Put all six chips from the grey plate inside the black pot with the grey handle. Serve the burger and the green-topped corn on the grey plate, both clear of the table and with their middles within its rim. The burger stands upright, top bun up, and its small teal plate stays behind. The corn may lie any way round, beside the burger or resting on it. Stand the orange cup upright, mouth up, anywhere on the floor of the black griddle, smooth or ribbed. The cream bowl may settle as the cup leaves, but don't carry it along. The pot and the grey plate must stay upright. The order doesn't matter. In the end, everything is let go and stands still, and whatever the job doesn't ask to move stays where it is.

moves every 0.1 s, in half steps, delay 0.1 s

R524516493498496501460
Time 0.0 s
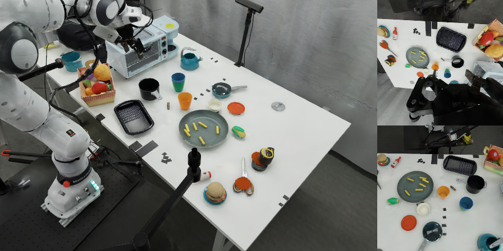C548 R439685519517598510426506567088e379600404

R548534488498492501460
R560540485498488501460
R575548482498486501460
R581552480497484502469
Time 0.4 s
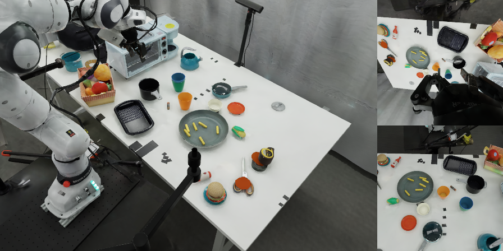C548 R444689517516598510424506565060e381600406

R586554479497482502479
R566542486497484500488
R566542486497484500500
R568544486497484500500
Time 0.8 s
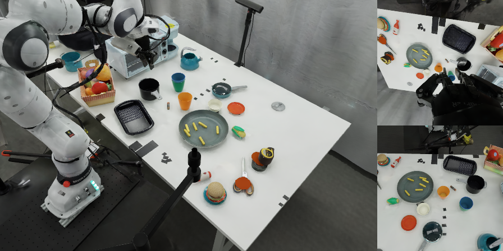C548 R455697514513599509420505560034e386600410

R578548482497482500500
R566538486499486498500
R570540485499484498500
R573542486497482500500
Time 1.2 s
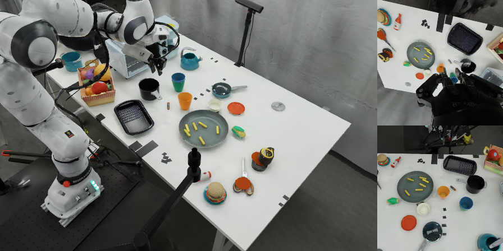C548 R464704512512599508417505555034e391600414

R582546484497482500500
R568536489498486501500
R572538491498486501500
R576540493498484501500
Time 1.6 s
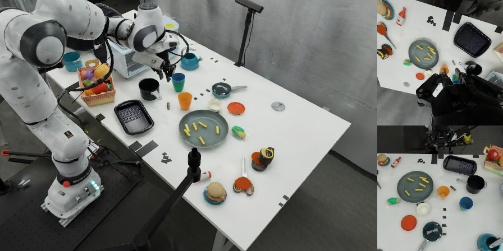C548 R473710508510599507413505550034e396601418

R585546492498482501500
R570536495500486500500
R571540494500486503500
R574542494500484503500
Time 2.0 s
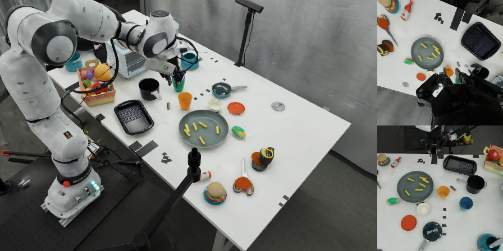C548 R482716506510599506410506544034e402602423

R582546492500482503500
R568536496501486502500
R573540496501486502500
R575542496500486503500
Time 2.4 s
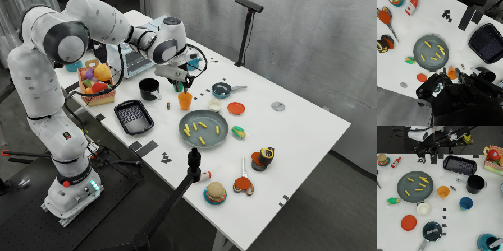C548 R491723503508600505408505538034e408605427

R585548492500484503500
R570538495501486502500
R574542494501486502500
R577544495500484503500
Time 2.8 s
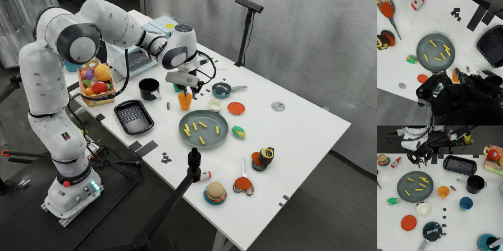C548 R499728501506600505406505533034e414608431

R585548492500484503500
R571538497501486502500
R574542494500486503500
R578544492500484503500
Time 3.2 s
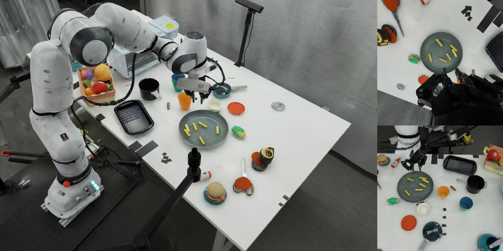C548 R510735498505600504404504527034e422612436

R586548491500484503500
R570540492500488503500
R569548493500486503500
R565554496500484503500
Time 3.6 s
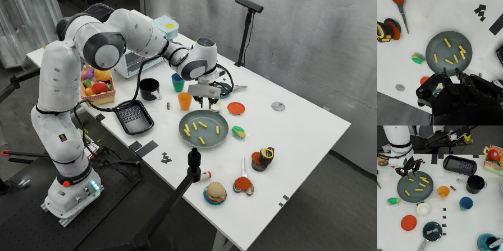C548 R519742496504600503402503521034e430618439

R569562493498482504500
R557550497500486503500
R552560498501486504500
R546570500501486504500
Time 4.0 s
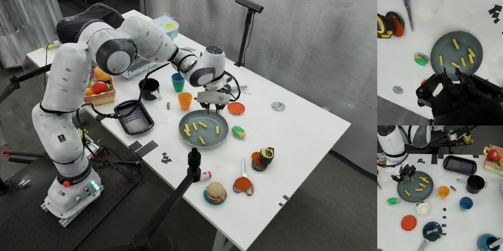C548 R527750494503600501401503515034e436625441

R546580502501484504500
R538564505501488504500
R532570507501486502500
R527568510501486502500
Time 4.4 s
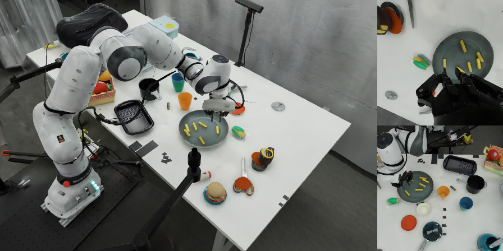C548 R531761492501600500400501509034e442632443

R521566510501486502500
R520558508501488502500
R520550508502490499500
R519542506503492498500
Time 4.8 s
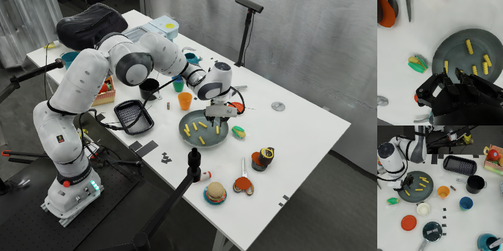C548 R531770493499600499400499505034e446637445

R517534507503494498500
R515528507
R513522505
R513520505
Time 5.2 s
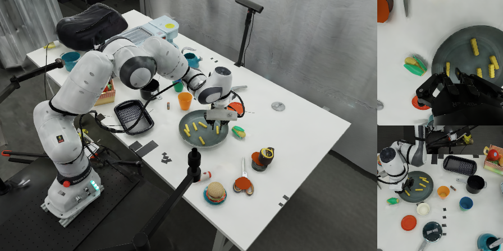C548 R532775493499600499400499504034e448641446

R512516504
R510514503
R506512501
R506508501
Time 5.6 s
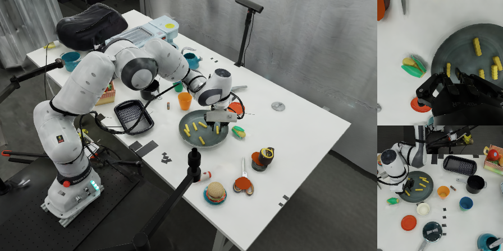C548 R532777493499600499400499504034e449642446

R507504500
R507502500
R507502500
R506500501
R506500501
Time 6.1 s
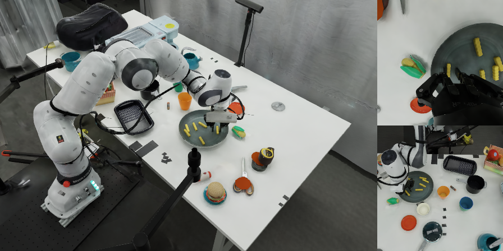C548 R532777493499600499400499504034e449642446

R504502499
hold
hold
hold
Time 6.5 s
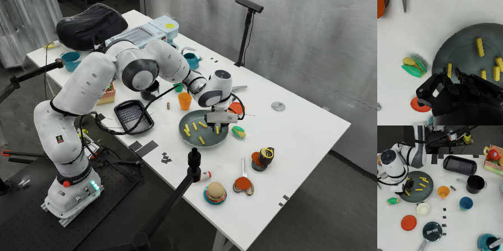C548 R533777493500600500400500502034e449643446

hold
hold
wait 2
R500498500500502500466
R500498500500502500466
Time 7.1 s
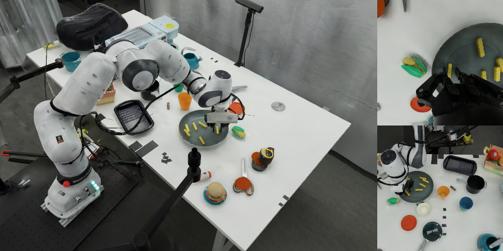C548 R533778493500600500400500502031e449643446

R500498500500502500469
R500498500500502500480
R500498500500502500489
R500498500500502500489
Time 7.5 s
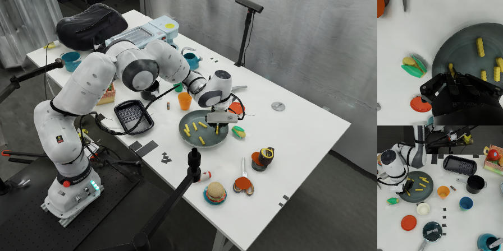C548 R533778493500600500400500502011e449643446

R500498500500502500489
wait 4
R498462501
R495424503
R475386517
R451362527
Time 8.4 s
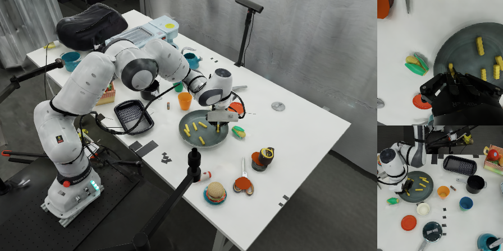C548 R534772495502600502400502503011e447639445

R423378537
R407404541495498503490
R399432541493498505490
R420462522493498505490
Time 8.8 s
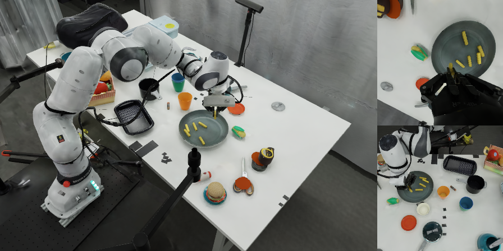C548 R526756503502600503400502503011e440630444

R423478522493500505490
R422484525495500503490
R415486535
R430486529
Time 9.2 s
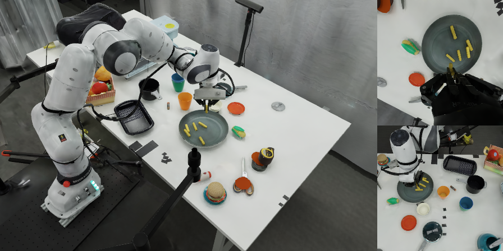C548 R516754508500600502400500503011e435626445

R428486533
R428488536
R419490542
R435492533
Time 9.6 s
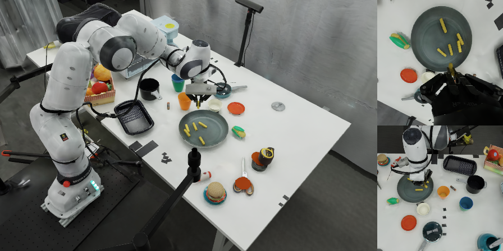C548 R506753515499600501400499503011e432624447

R434492534
R433492537
R426494544
R439494535
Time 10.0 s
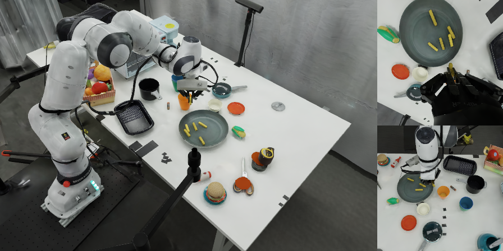C548 R498753521499600501400499503011e429623449

R436494537
R434492539
R426492544
R441492534
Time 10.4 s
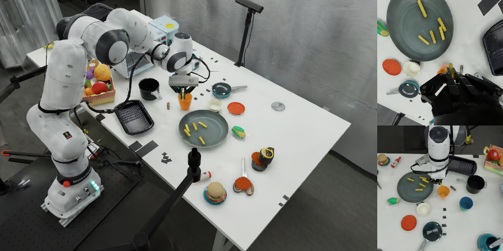C548 R488753528499600501400499503011e426623451

R438492536
R437494539
R429494545
R444494535
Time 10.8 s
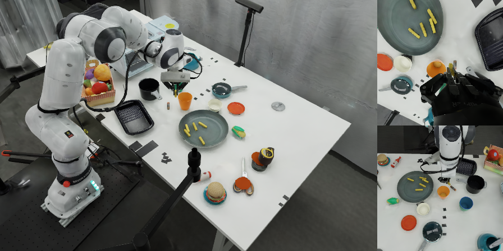C548 R478752536499600501400499503011e422622453

R440494537
R438494541
R431494548
R444494539
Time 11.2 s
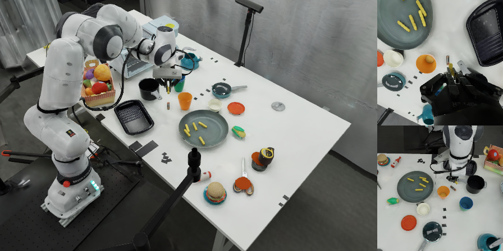C548 R468752543499600501400499503011e420622455

R443496545
R443496547
R437496556
R450498547
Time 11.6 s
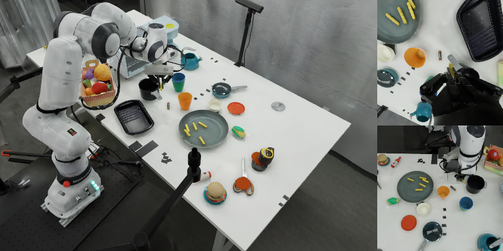C548 R458752549499600501400499503011e417623457

R448512548
R447526549
R441536556
R454534547
